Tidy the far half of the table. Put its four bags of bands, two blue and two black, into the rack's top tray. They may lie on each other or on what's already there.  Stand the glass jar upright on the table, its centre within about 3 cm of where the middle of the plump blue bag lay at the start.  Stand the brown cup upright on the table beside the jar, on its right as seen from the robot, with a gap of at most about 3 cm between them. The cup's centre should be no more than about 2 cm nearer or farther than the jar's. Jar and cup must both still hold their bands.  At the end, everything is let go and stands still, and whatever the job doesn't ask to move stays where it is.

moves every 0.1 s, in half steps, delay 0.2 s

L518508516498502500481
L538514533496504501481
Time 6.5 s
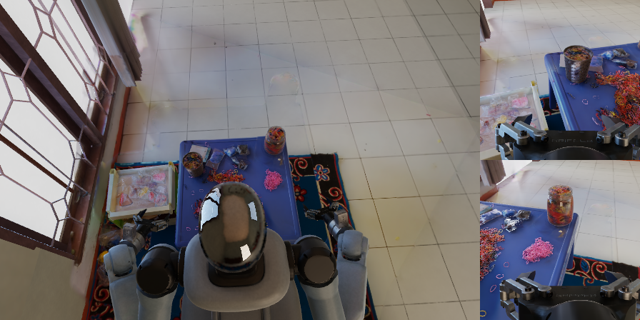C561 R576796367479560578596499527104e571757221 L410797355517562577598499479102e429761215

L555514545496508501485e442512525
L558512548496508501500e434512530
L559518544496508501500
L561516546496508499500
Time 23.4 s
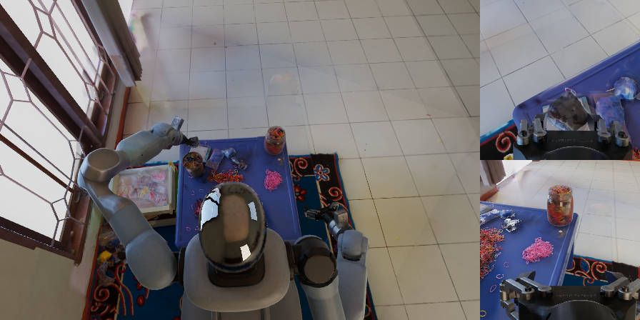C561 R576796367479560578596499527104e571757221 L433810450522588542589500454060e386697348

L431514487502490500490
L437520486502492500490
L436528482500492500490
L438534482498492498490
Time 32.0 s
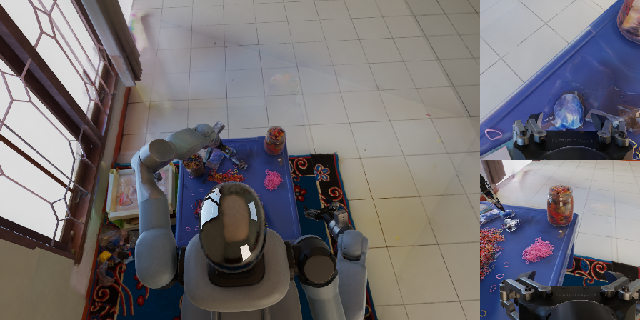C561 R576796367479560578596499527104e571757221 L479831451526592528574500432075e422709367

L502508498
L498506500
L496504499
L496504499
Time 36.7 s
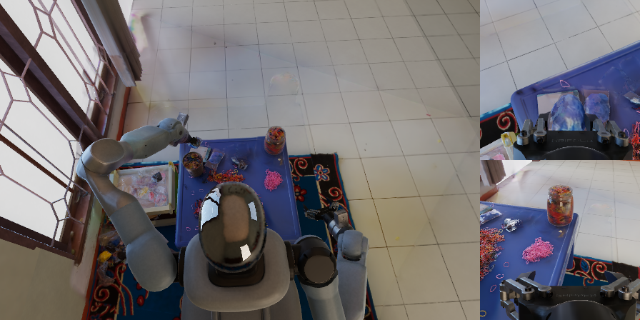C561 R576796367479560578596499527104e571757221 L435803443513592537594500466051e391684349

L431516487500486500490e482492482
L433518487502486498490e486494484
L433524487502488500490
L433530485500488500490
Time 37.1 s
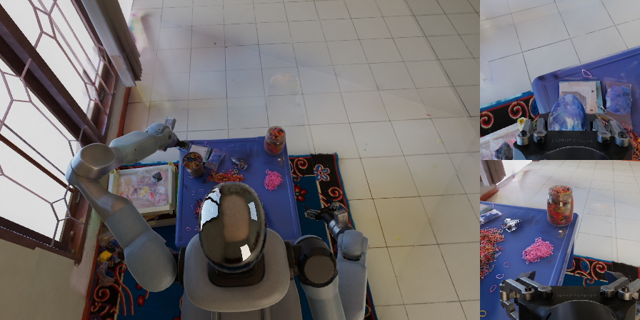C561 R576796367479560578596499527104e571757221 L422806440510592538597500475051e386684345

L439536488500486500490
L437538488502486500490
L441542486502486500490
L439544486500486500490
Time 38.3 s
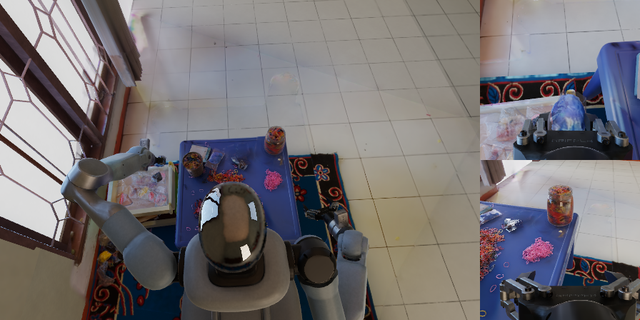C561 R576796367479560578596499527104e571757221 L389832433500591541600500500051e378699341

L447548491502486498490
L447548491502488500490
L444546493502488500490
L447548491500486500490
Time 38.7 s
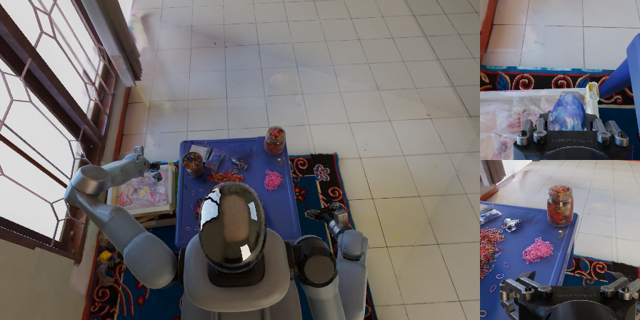C561 R576796367479560578596499527104e571757221 L378843430496591541600500509051e377707340

L448548495502486500490
L450548496502488500490e501552494
L450552494502488500490e501556492
L454550494502486500490
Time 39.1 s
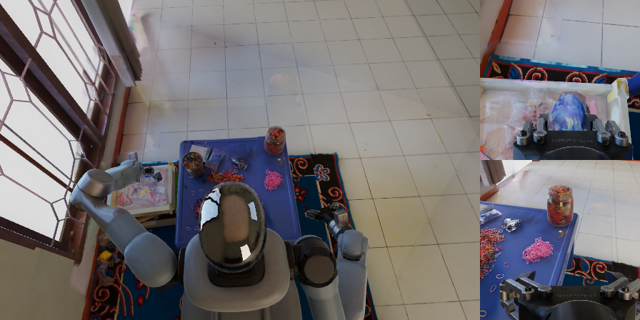C561 R576796367479560578596499527104e571757221 L368853428492591540598500518051e378715340

L470532498500492500490
L483526504502494498490
L483528506502492500490
L486532500500494500490
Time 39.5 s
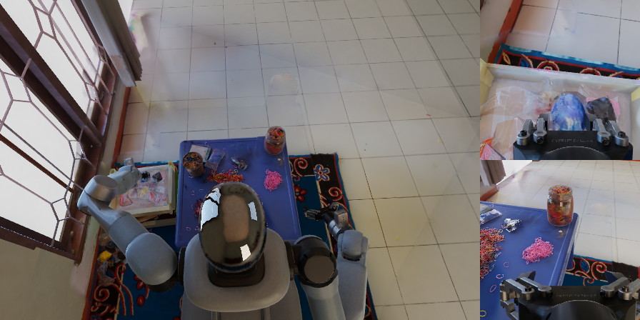C561 R576796367479560578596499527104e571757221 L361862426490591540597500525051e379725340

L491524505502496500490
L491518505502494500490
L498516504
L499512506
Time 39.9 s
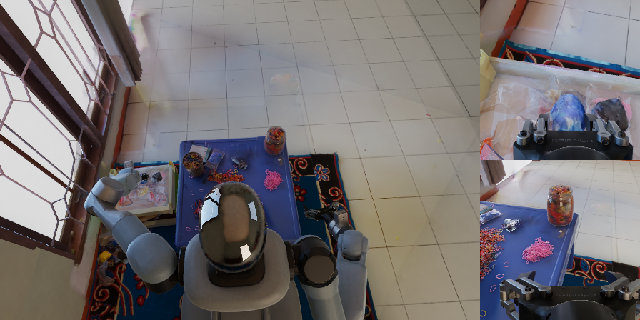C561 R576796367479560578596499527104e571757221 L359867426488591540596500528051e382729341

L497510506
L497508506502496500490
L499508506
L501508506
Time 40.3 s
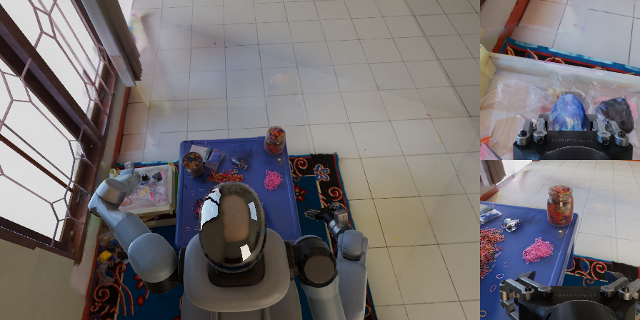C561 R576796367479560578596499527104e571757221 L358870426487591540595501530051e383732341

L501506506502498498516e501512494
L501502506502498498516e499510494
L499500504500498498513
L496498501
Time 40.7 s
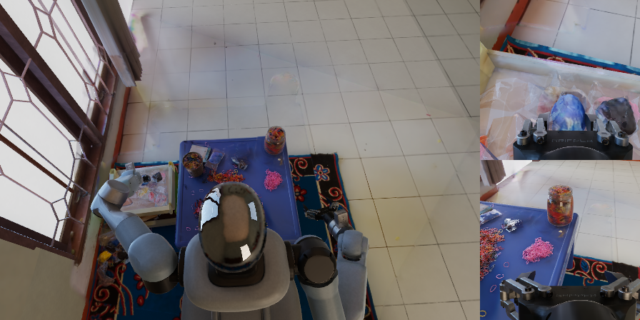C561 R576796367479560578596499527104e571757221 L359872426487591540595500531063e384734341

L498496504
L501496504
L501496504
L501498504
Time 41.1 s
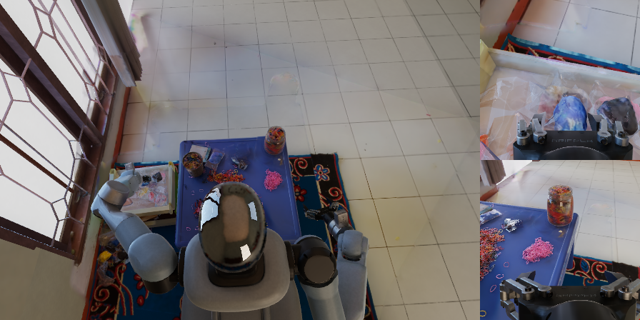C561 R576796367479560578596499527104e571757221 L359871426487591540595500531065e384735340

L499498504
L499498504
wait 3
L506464501
L510430499498496500500
L532404504496492499480
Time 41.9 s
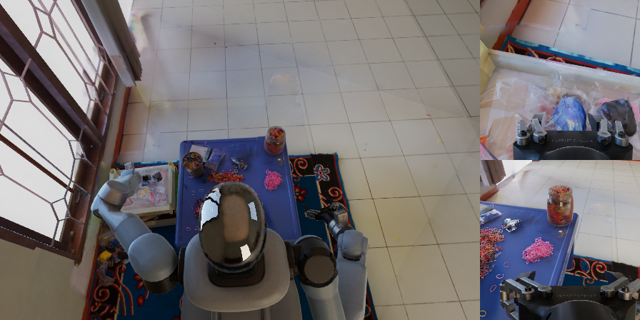C561 R576796367479560578596499527104e571757221 L359867426487591539595500532065e381729339

L560402502494494497480
L590406506497496496486e465440471
L592410504497494496500e470456470
L602414505497494494500
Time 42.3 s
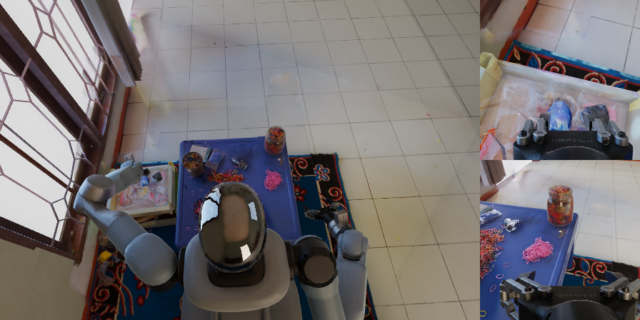C561 R576796367479560578596499527104e571757221 L366850427484592536593502537047e376717337

L600410509499494494500
L594410506497494496500
L590410506496494498500
L594412508498496498500e498486498
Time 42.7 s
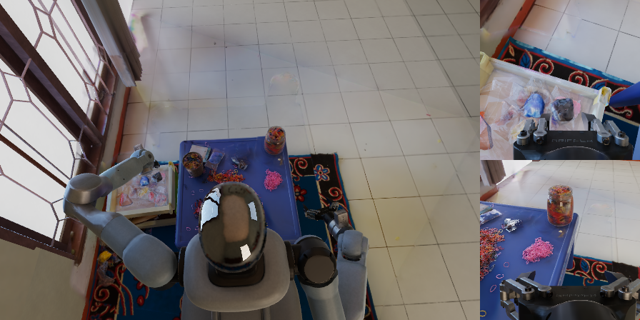C561 R576796367479560578596499527104e571757221 L384833427484594532590501543046e372710334

L598416507499496496500e502496502
L594428504497494494500
L586436505496494498500
L578446508498496498500
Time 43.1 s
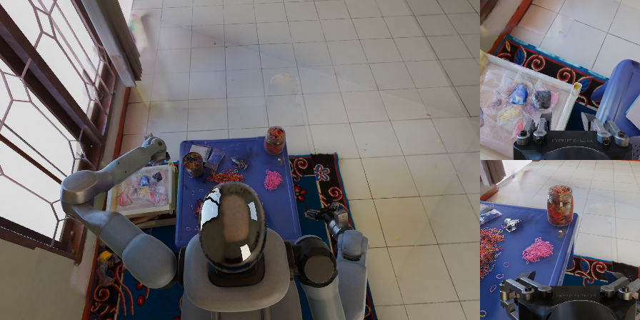C561 R576796367479560578596499527104e571757221 L402817428485595528588500547046e373707335

L572456505498498498500e512520516
L564466502498496500500e512532514
L574474502499496496500
L577478500499496496500
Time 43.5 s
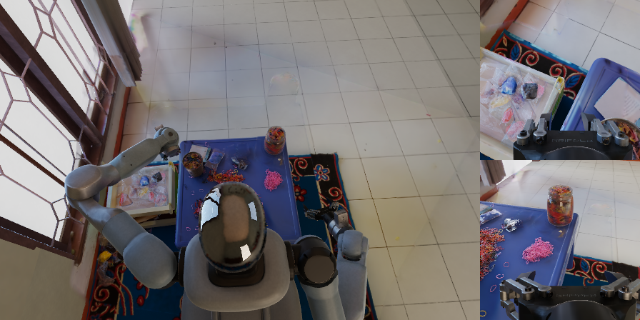C561 R576796367479560578596499527104e571757221 L417806429484595526586500551046e378707341

L570478501498496498500
L574482504498496500500e532528530
L574486506498496500500e534536531
L576500502497496496500
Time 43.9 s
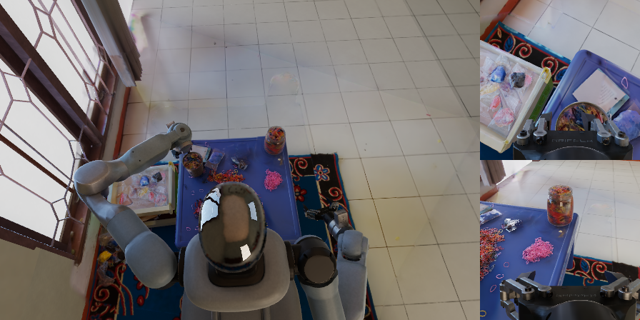C561 R576796367479560578596499527104e571757221 L432802430484596525584500554046e384710346

L572502501496496498500
L570508501496494498500
L572514501496494498500e546536530
L566520501496494499500e549544527
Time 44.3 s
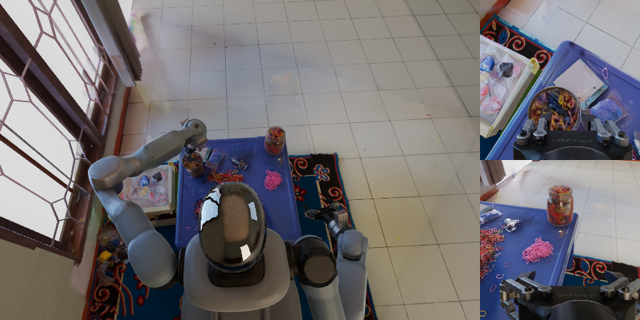C561 R576796367479560578596499527104e571757221 L446802430486596522583499556046e391714352

L570526501496496498500
L568530501498496498500
L564532502498494498500
L563536500496494499500
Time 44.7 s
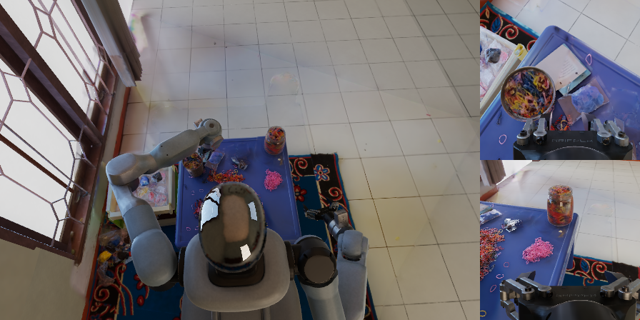C561 R576796367479560578596499527104e571757221 L461807431486597520580499559046e403721359

L560540502496494499500e556544515
L559544500496494498500e555548511
L559548498496494498500
L554546501498494498500
